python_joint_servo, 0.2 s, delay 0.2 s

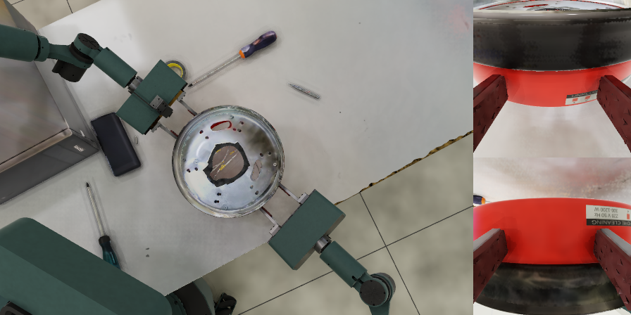R joints 141 -69 52 86 -93 43 101, 356 -128 89, 26 89 -37, -96 22 -15, 56. L joints -25 61 49 -75 -28 -53 -26, 404 111 84, -14 -94 -32, -97 20 -16, 57. Camera 277 -83 986, 13 7 -99, 49 -87 0
right.servo_j([2.457, -1.197, 0.905, 1.505, -1.618, 0.756, 1.766])
right.gripper.move(0.056)
left.servo_j([-0.444, 1.071, 0.860, -1.308, -0.480, -0.932, -0.455])
left.gripper.move(0.057)

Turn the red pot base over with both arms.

right.servo_j([2.432, -1.207, 0.942, 1.550, -1.621, 0.713, 1.598])
right.gripper.move(0.053)
left.servo_j([-0.425, 1.038, 0.776, -1.330, -0.475, -0.915, -0.293])
left.gripper.move(0.054)
